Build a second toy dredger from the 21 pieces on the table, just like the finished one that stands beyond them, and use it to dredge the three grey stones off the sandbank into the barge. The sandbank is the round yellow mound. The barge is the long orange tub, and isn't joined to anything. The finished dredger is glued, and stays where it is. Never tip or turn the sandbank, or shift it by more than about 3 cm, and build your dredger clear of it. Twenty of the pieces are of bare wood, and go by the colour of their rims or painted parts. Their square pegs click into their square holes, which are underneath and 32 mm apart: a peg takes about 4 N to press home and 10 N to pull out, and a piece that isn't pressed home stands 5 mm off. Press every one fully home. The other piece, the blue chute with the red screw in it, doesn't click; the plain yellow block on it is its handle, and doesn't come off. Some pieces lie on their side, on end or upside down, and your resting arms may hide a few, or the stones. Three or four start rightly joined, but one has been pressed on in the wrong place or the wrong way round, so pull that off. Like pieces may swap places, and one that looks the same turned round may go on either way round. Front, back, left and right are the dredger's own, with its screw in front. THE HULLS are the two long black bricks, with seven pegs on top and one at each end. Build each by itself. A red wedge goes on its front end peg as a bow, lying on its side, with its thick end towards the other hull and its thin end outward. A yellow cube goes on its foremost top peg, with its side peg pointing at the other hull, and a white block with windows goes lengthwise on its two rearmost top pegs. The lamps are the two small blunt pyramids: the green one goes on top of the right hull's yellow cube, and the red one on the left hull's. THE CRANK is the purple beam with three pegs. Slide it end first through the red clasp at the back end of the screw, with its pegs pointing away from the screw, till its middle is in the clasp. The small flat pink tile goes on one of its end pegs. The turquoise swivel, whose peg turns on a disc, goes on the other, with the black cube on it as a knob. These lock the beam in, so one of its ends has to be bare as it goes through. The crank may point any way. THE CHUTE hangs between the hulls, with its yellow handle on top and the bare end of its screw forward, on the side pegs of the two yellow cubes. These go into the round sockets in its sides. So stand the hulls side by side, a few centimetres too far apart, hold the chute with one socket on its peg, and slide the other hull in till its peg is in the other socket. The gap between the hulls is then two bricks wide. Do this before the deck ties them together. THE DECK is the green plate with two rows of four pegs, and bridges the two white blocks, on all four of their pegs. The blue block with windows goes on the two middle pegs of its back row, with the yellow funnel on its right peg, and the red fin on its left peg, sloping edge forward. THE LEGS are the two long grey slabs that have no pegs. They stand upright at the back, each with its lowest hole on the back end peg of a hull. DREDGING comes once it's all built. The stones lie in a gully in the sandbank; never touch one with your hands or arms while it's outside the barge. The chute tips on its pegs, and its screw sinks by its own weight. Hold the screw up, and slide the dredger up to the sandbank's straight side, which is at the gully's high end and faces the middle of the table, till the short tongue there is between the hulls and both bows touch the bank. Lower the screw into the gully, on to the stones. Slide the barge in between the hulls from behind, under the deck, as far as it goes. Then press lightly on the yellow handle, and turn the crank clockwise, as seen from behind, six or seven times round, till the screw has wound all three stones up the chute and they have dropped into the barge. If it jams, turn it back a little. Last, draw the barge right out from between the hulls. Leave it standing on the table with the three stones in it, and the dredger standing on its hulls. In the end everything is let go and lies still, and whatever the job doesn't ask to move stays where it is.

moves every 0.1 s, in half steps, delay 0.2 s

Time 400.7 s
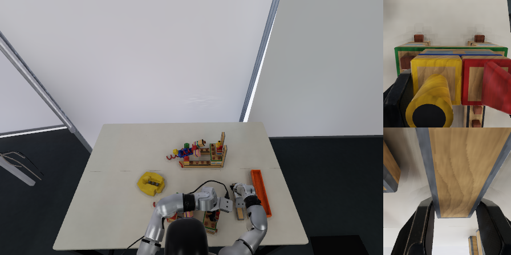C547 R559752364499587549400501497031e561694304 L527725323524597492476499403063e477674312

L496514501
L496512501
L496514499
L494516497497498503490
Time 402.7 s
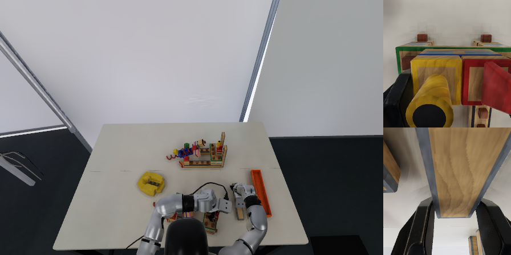C547 R559752364499587549400501497031e561694304 L527728323525597495476501403063e476676312

L496508499
L496508499
L496506499
L496506499
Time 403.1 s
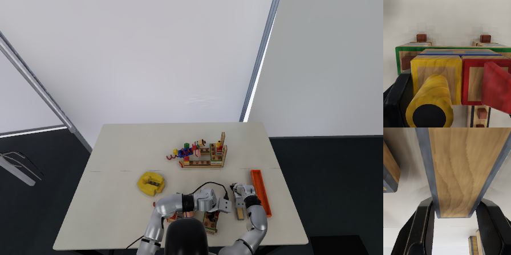C547 R559752364499587549400501497031e561694304 L527728323525597494476500403063e476676312

L496506499
L497506497
L497504497
L497504497
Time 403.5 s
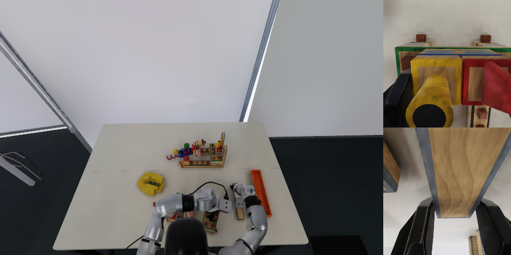C547 R559752364499587549400501497031e561694304 L527728323525597494476500403063e476676312

L497504497
L497504497
L497502497
L497502497
hold
L494520494497500503490
L490536490494500506490
L486544486490500513490
L483542483486500517490
L481542482492500514490
L483540480501500510490
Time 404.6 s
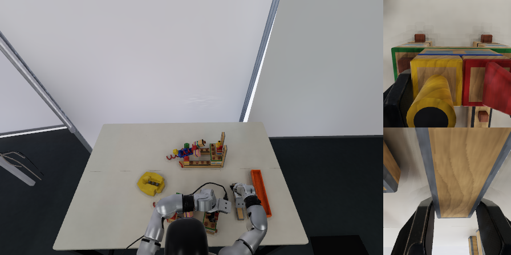C547 R559752364499587549400501497031e561694304 L527730323524597493476499403063e476677312

L483538480496500504490
L500500500500500500490
L500500500500500500490
L503506491
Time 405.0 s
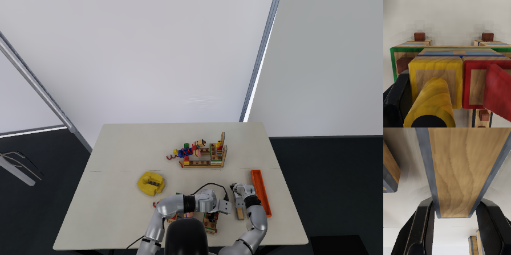C547 R559752364499587549400501497031e561694304 L527731323523597494476500403063e477677312

L504506490
L501506490
L503506489
L503506489
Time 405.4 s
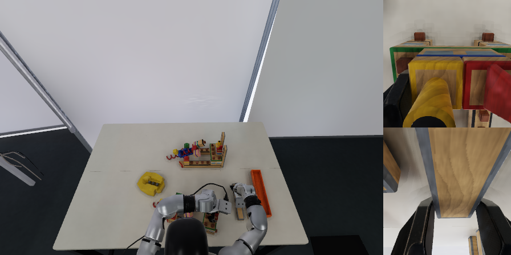C547 R559752364499587549400501497031e561694304 L527731323523597494476500403063e477677312

L503506489497502500514
L504506490497502500509
L506502491497502500505
L506500491
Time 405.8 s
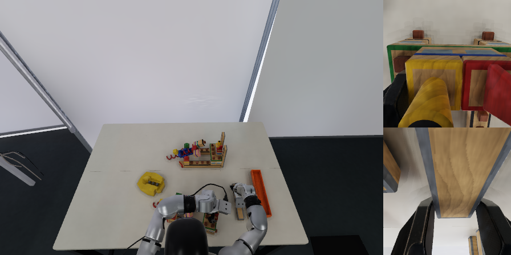C547 R559752364499587549400501497031e561694304 L526731323522597494478499403066e477678312

L504500493
L506498494
R500478500 L500476494
R500456500 L494452497
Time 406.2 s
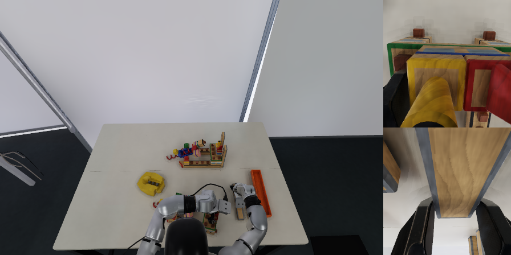C547 R559752364499587549400501497031e562694304 L526732323521598494479499402071e477677312

R496440493504510516490 L484428504500496489500
R494436486510520532490 L478414517505486477500
R490452470512530548490 L465422521508474460500
R481466462512534556490 L458432523511468446500
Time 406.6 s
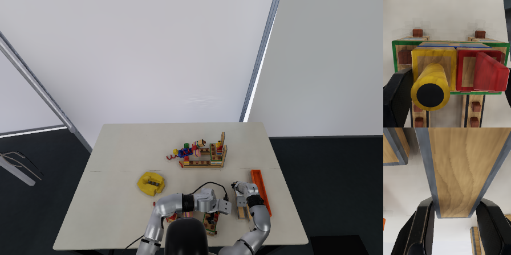C547 R560745363498587550400497501031e564691301 L525725321524597491477496403071e473675312

R474476458509540565490 L444440523511460438475
R473476459508542569490 L439438525514456435475
R470478459501544571490 L430440529515448436486
R473478459492544571490 L420442536514442438500e368554432
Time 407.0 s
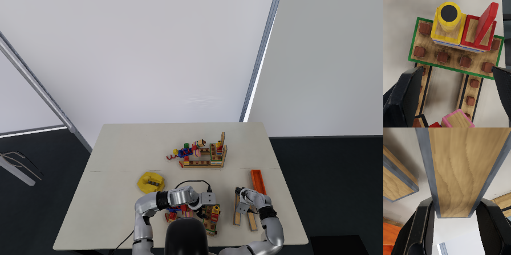C547 R560743354484583553409467524031e572690290 L515716324553585499498500400055e453681313

R469478461484540571490 L410450537511438443500e372536411
R471482461474538570490 L407462538507434450500
R469486461465534567490 L414476525500436455500
R469488461459532564490 L407478535500432460500
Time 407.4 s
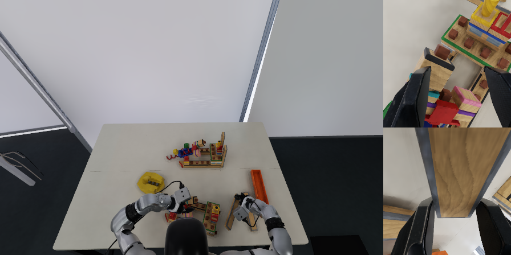C547 R557741346468578554433441546031e575689282 L501711330572565522531498405047e432693303

R467492456455530560490 L401492529495430468500
R463498452450528560490 L397502528491430472500
R459500451447528560490 L397518516491432475500
R456500454445530558490 L395528509490434476500
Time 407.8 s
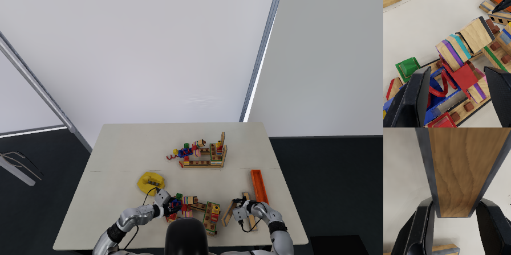C547 R550740338447574542472438574031e576689280 L482714333571550550567476430047e420701280

R454504452442530556490 L402540499491442480500
R449506452442528556490 L408546496493448485500
R454510458447526549490 L435546501496458487500
R463514464451524541490 L455546506494466492500
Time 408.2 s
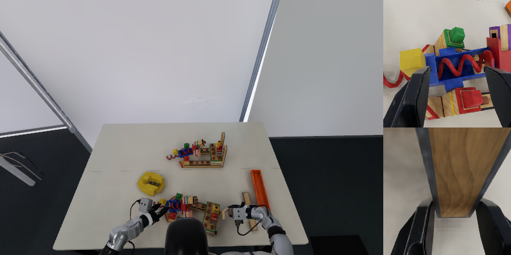C547 R543740330430565529503462593031e576691278 L465722331557546569581454463047e420706261

R474518475459520533490 L475530506496480499500
R483520480465516527490 L487522499496492504500
R494516489478510517490 L491512497497498506500
R503508494487506507490 L494508497497500506500
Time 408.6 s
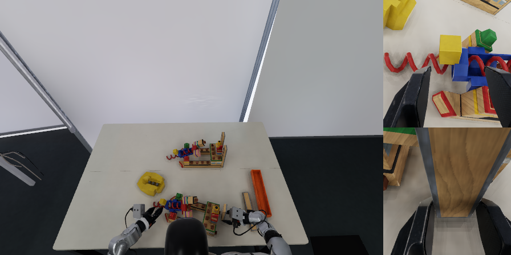C547 R537742326419554523519488597031e576694277 L459728332548543577582446479047e424712253

R506504497 L494508497497500506500
R503502497 L496508496496500507500
R504500499 L497506497497500506500
L500504497
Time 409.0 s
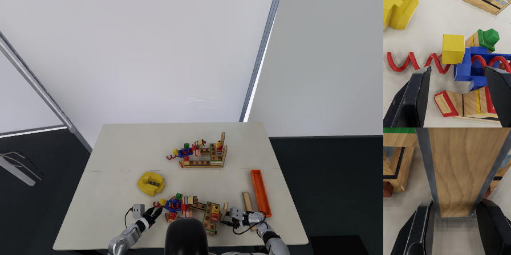C547 R536744325416551521524499597031e575696277 L458729332547543577582447480047e424712253

hold
R503502497
hold
hold
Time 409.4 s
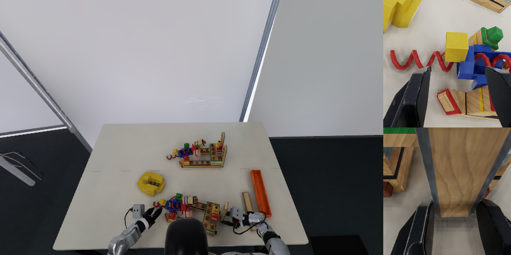C547 R536744325416550521524499597031e575696277 L458729332546545577583448481047e424711253

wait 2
L506508517503502503500
L513514530504504501500
L512516531
L510516524
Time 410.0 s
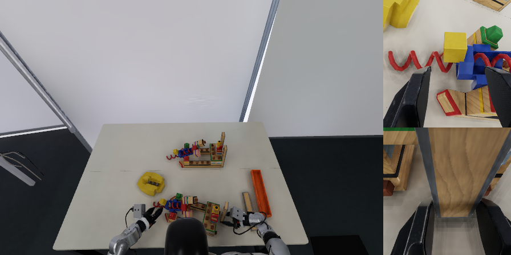C547 R537744324416551521524500597031e575696277 L459730333547545576583449479047e424712254

L510512521
L509510520
L507508518
L504504516
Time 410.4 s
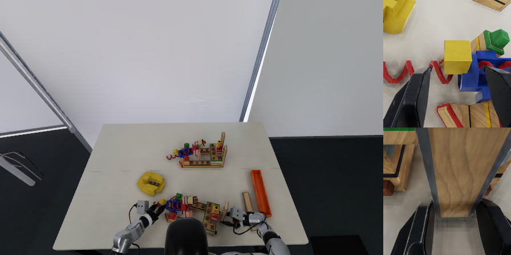C547 R537744324416551521524500597031e575696277 L461732337548544576583449477047e425714259

L504504516
L506504517
L507504518
L504502513
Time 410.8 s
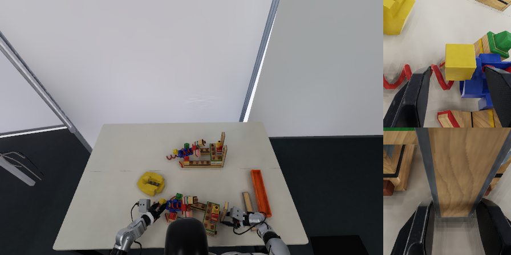C547 R537744324416551521524500597031e575696277 L462734339548545576583449478047e426716261

L501500507503500500463
L500496506504500499463
L501496504504500499477
L497498506503498500486
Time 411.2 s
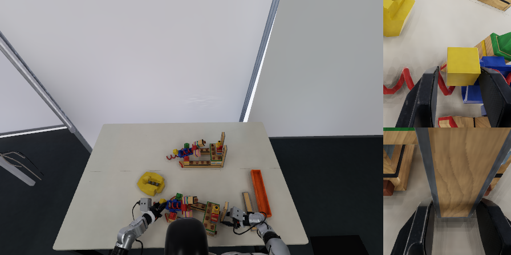C547 R537744324416551521524500597031e575696277 L463735340548545576583450477029e426716263

L497496506501496499486
L499498504501498499486
L499496504
L499496504
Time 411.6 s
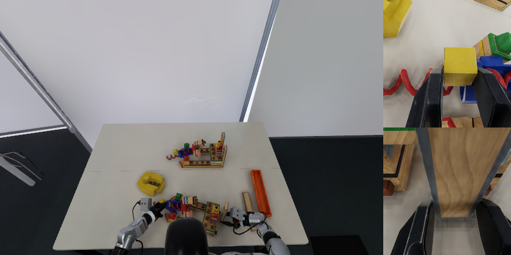C547 R537744324416551521524500597031e575696277 L463735340548544576583450477024e427717263

L499498504
L500498503
hold
hold
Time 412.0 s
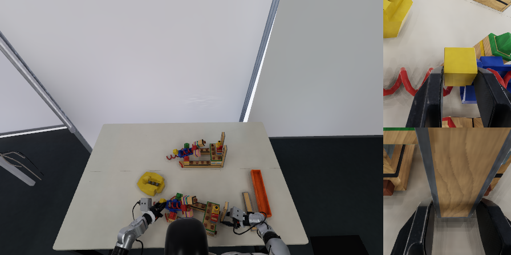C547 R537744324416551521524500597031e575696277 L463735341548544576583449477024e427717263

hold
R503502511
R506506520500502500490
R504506521
R503506517
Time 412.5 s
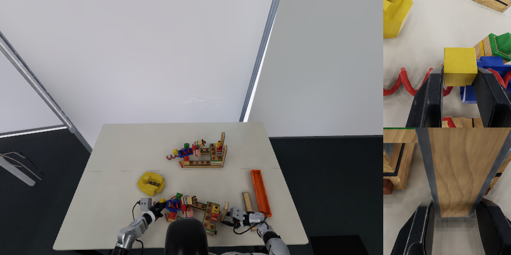C547 R537744325416551521525500597031e575697277 L463735341548544576583449477024e427717263

R503504517500502497490
R503504517
R502504513
R499506513
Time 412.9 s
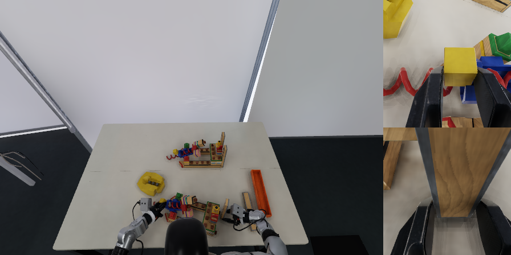C547 R538745329417551523526500596031e574699279 L463735341548544576583449477024e427717263

R499508513
R500506511
R500504506
hold
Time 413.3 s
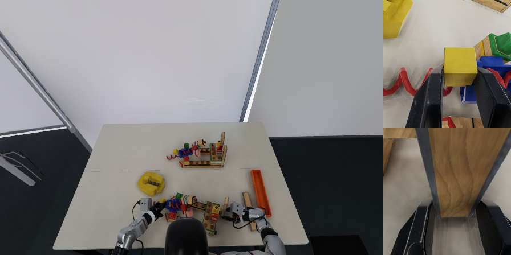C547 R538746331417551523527499596031e573700280 L463735341548544576583449477024e427717263

R496502501
R496502501
R496500501
hold
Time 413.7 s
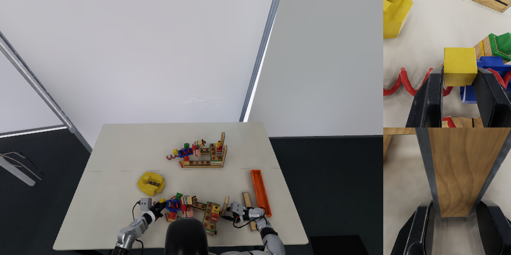C547 R538746331417551523527499596031e573701281 L463735341548544576583449477024e427717263

hold
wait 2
R497500497
R496500496
R494500497
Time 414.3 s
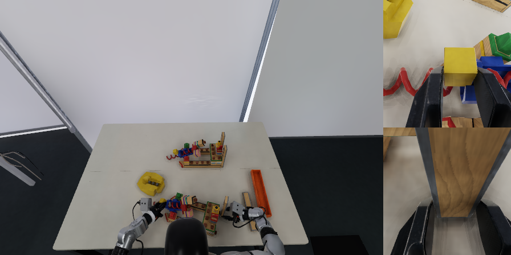C547 R538746331417551523526499596031e573701281 L463735341548544576583449477024e427717263

R496502499
R497502500
R497502500
R494500500
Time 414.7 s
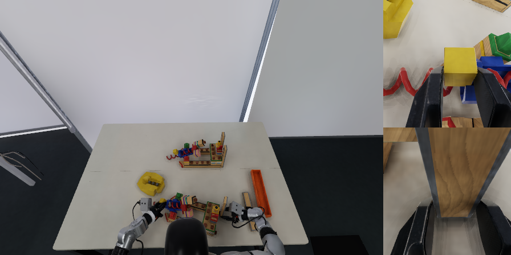C547 R537746331417551522526500597031e573701281 L463735341548544576583449477024e427717263

R493498501
R490496501
R490496501
R489496500
